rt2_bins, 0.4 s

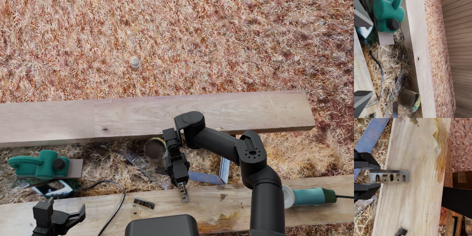R 321 -53 77, -48 -10 -87, -18 98 -1, 27. L 256 330 198, 79 -22 -57, -26 -97 1, 107. Camera 46 -43 1264, 42 -1 -91, -7 -100 -2

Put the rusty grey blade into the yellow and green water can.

0 154 142 176 132 75 116 255 128 128 128 128 128 128 0
